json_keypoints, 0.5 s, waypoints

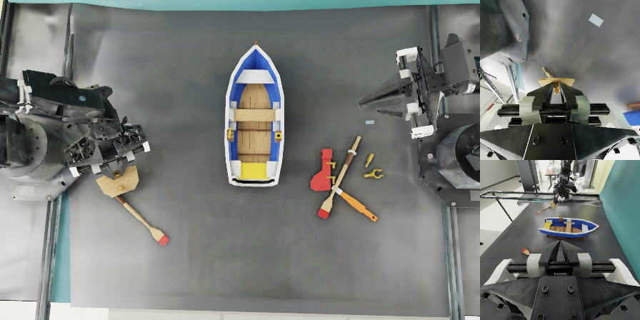R 72 -212 175, -13 93 -34, 99 14 2, 3. L -41 280 58, -37 12 -92, 41 -87 -28, 10. Camera -149 -8 816, 18 3 -98, 2 -100 -3
{"right": {"points": [87.1, -323.5, 215.6, 60.9, -213.3, 174.5, 83.2, -210.2, 174.9]}, "left": {"points": [4.3, 266.2, 168.1, -34.3, 266.9, 53.4, -46.8, 293.3, 61.8]}}

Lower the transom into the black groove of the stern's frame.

{"right": {"points": [86.7, -323.3, 215.5, 60.8, -213.0, 174.5, 83.4, -209.9, 174.7]}, "left": {"points": [4.3, 264.7, 174.9, -35.6, 266.4, 61.2, -43.9, 283.8, 66.2]}}
